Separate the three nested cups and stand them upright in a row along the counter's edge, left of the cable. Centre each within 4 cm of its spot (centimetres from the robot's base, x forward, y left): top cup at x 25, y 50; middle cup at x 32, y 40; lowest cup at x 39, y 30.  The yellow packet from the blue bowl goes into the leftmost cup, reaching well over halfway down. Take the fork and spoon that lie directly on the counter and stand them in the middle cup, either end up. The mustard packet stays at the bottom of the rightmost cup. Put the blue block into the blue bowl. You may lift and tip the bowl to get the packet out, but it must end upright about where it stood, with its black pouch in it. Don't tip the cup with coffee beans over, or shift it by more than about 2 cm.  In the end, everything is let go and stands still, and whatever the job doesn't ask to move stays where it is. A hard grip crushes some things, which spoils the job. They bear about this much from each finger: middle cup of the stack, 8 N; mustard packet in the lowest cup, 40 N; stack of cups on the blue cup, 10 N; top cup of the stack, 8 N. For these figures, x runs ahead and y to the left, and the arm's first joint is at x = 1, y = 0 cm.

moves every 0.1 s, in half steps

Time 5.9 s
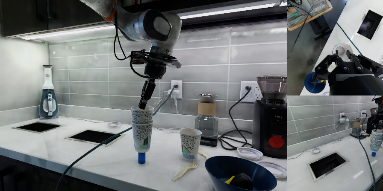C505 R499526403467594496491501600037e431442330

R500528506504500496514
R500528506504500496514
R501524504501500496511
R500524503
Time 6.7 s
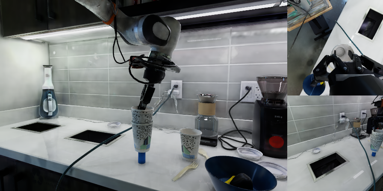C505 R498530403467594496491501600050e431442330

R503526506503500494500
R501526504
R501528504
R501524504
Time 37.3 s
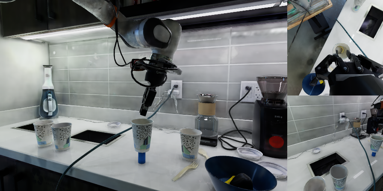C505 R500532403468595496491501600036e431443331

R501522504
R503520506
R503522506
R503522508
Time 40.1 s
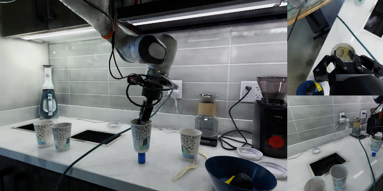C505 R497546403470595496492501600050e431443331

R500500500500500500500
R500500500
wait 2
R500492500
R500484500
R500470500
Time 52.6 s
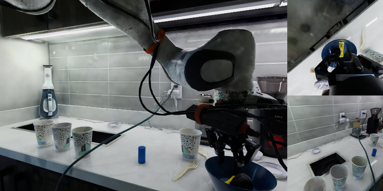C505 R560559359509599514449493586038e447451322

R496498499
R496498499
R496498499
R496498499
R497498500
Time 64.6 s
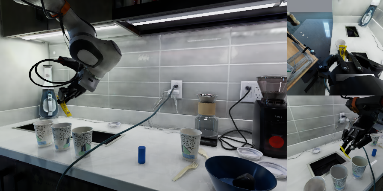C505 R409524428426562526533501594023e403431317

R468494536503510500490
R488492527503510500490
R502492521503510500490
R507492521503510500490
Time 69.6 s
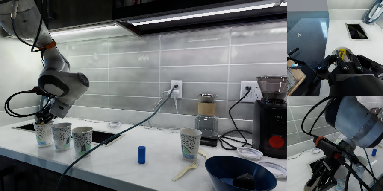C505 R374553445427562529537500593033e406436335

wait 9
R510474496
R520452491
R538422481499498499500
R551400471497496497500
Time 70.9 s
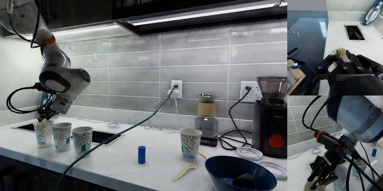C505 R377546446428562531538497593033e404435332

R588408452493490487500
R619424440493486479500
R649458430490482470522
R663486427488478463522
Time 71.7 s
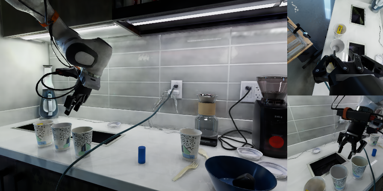C505 R421537431451585518519490598054e404431321

R641516439489470456500
R642514440491470458500
R646516441491470458500
R651518443491472455500
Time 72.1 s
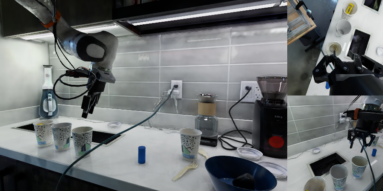C505 R442539423470595509504492600054e405431320

R656526443492472453500
R662534443492470453500
R667548440492470456500
R672562435492472459500
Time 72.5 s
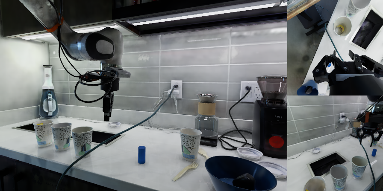C505 R467541416494600505489494599054e408432320

R660574438492476465500
R649580441491480472500
R627576450494484483500
R610572459494488492500
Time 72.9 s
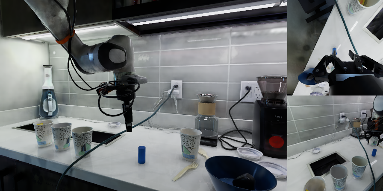C505 R488550408507600504482498598054e413433322

R591562466494492497500
R579552473494494497500
R555538487496494499500
R535526495496494499500
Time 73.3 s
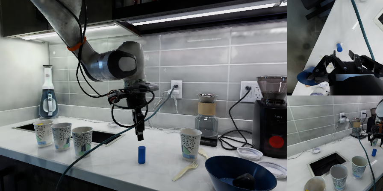C505 R498555404508600504481498598054e419435325

R521518498496494499500
R514514500496494499500
R513514498494494500500
R511516497494494500500
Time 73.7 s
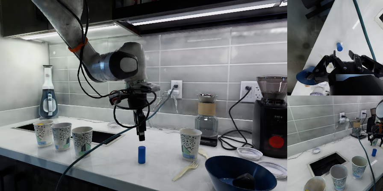C505 R499556404509600503480499598054e420436325

R511514497496496501500
R508512497
R506506497
hold
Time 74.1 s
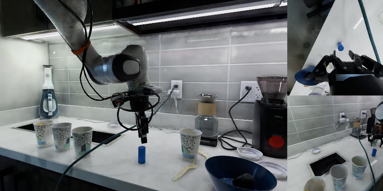C505 R501558404509600502479500598054e421437327

R496496499
R493496499
R493496499
R494496497
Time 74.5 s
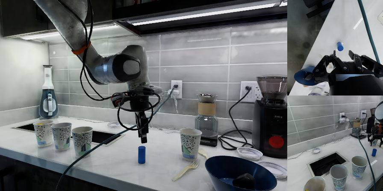C505 R500558404508600502479500598054e422437327

R496496496
R497496494
R499496496
R497496497
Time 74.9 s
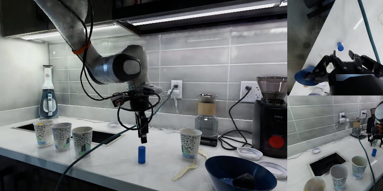C505 R500558404508600502479500598054e422437327

R497496497
R496496499
R496498499
hold
hold
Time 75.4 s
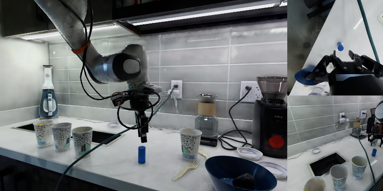C505 R500557404508600502479500598054e421437327

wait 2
R497516497
R496528496
R497544497
R501556501
R507562507
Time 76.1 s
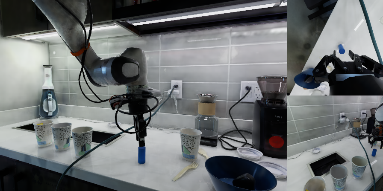C505 R498561402507600500479501598054e422437327

R511566511
R516558513503500494500
R519550512503500494500
R517536511503502494500
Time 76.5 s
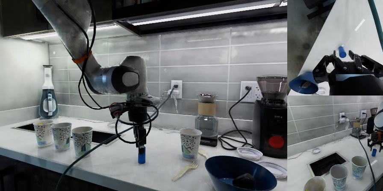C505 R498568402506600501478501597054e424439329

R516524510503502494500
R516516510503502494460
R516512510503502494460
R516512510504502496460
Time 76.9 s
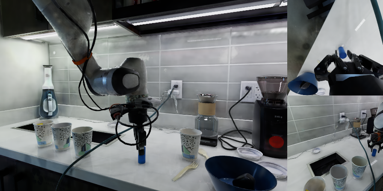C505 R498569403507600501478501597038e425439330

R514512508504502496460
R513512507503502497467
R509512503500502497471
R507500501500502497471
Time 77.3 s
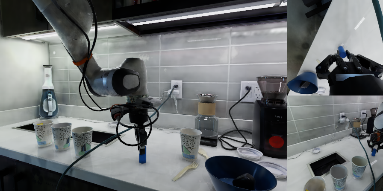C505 R499569403508600502478500598029e425440330

R506488500500500500471
R503462500
R501438501
R501416501
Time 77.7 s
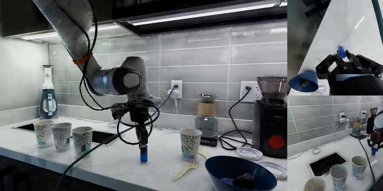C505 R501567404510600503479500598029e425439329

R497404497
R493422496
R487444496
R484468496
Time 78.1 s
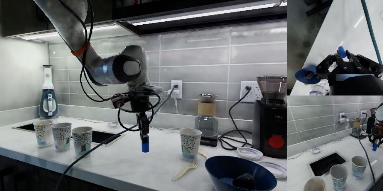C505 R502558404511599502479500598029e422437327

R486480497497498506490
R486484497497498506490
R484484499
R489482500
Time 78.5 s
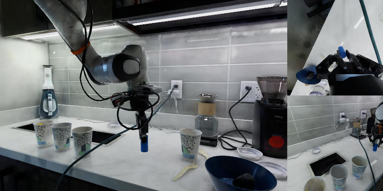C505 R501557403510600501480501598029e421437326

R493484502
R497490500
hold
hold
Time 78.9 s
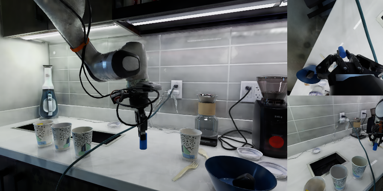C505 R500555403509600501479501598029e420436326

hold
hold
hold
hold
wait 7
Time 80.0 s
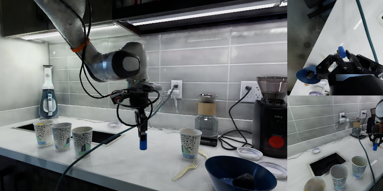C505 R500556403508600501479501598029e420436326

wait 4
R514482494
R527466484
R548448471
R562434457
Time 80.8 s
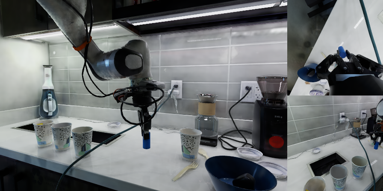C505 R504553401509600502478500598029e421436325

R581434439
R595440428
R611460418
R619476412
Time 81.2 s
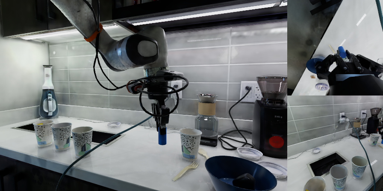C505 R519545390510599502479500598029e423436322

R626490413
R633500418
R636504420
R639504423
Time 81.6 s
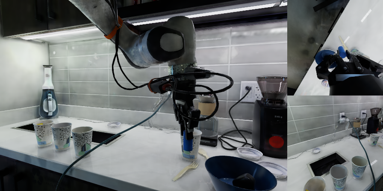C505 R538544374510599502479500598029e431440322

R633504429
R628506435
R612518445
R600530455
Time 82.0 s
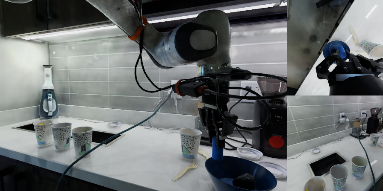C505 R556545363510600502479500598029e441446322

R570548474
R545562488
R523564503
R516560510
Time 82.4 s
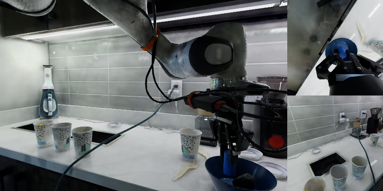C505 R561555359507600501478501598029e447451323

R513550513
R510544513
R507538513
R506536511
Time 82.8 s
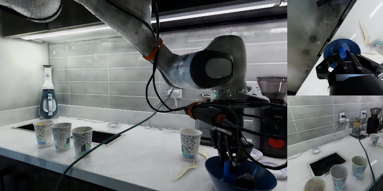C505 R561562360507600500478501598029e450454324

R504532510
R502528510
R500524508
R500522508
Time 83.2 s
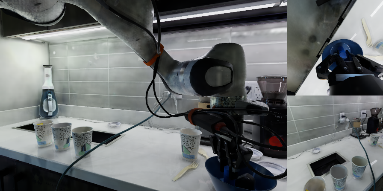C505 R562566360507600500478501598029e451456325

R500520508
R500518508
R500516508
R497514509
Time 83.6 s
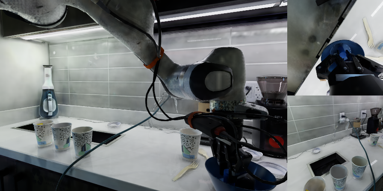C505 R562568360507600500478501598029e452456325

R497510509
R499508507
R499508507504502499515
R499508507504502499515
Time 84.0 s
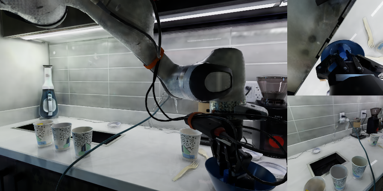C505 R562568360507600501478501598033e452457326

R499506507503500497515
R499506507503500497508
R497504506
R497502503
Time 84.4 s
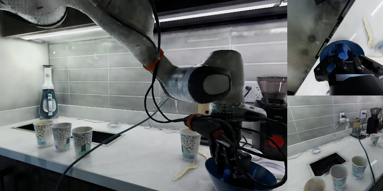C505 R561570361508600501478500598044e452457326

hold
hold
R499496499
R499496499
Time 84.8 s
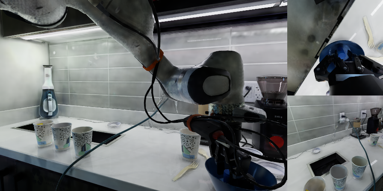C505 R561570361509600502478500598044e452457325

R499496499
R497496500
R497496500
R497494500
R497496500
hold
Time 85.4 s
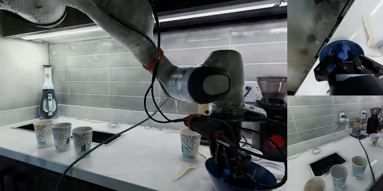C505 R562569361509600502478500598044e452456325

hold
hold
hold
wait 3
R500472500
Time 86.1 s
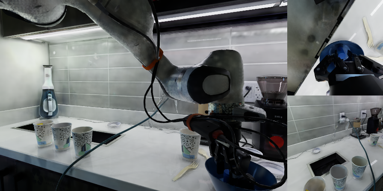C505 R561569361509600502478500598044e451456325

R500446500
R501420504500492500500
R499402507501486501500
R503416520503470500500
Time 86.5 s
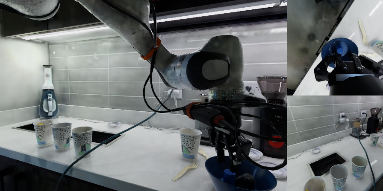C505 R562559362510599504475499597044e449453324

R506434531504458499500
R510462538504450499500
R513482541506446500500
R518494542507444498500
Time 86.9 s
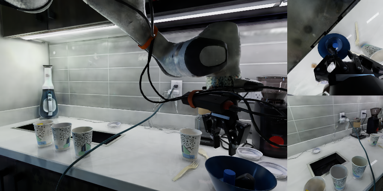C505 R561551368511599509452497588044e447450322

R520500542507444498500
R525504541507444498487
R529510542506444497487
R529514542507444496490
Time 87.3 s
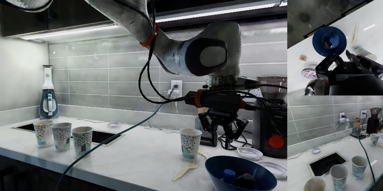C505 R562550374510598516430496571032e448451321

R530514543508444497500
R530514543508444497500
R532512542508444497500
R532512542508444497500
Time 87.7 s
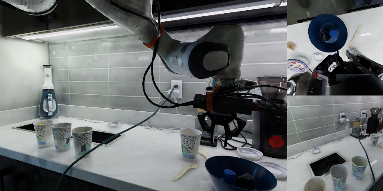C505 R563551380508597522413496549031e451454321

R532512542508444497500
R532514545508444497500
R532514545510444498500
R532514548510444498500
